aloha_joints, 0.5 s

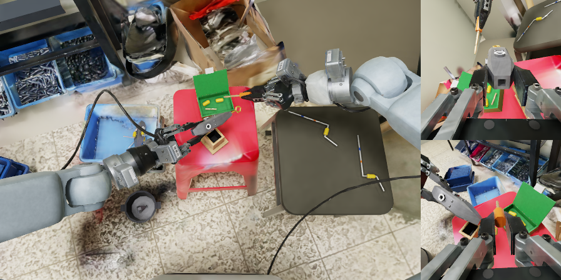R joints 69 39 -117 97 99 -4 -46, 501 -78 581, 16 85 -50, 95 -28 -17, 13. L joints 100 38 -38 -133 -54 -24 -19, 422 33 559, 54 -80 -26, -77 -35 -53, 29. Camera 154 3 1285, 31 1 -95, 0 -100 -1
[1.739, 0.662, -0.658, -2.316, -0.935, -0.411, -0.338, 0.29, 1.206, 0.677, -2.038, 1.690, 1.724, -0.078, -0.810, 0.13]

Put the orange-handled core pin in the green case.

[1.904, 0.583, -0.793, -2.187, -1.148, -0.587, 0.003, 0.00, 0.872, 0.849, -1.867, 1.289, 1.646, 0.232, -1.177, 0.00]
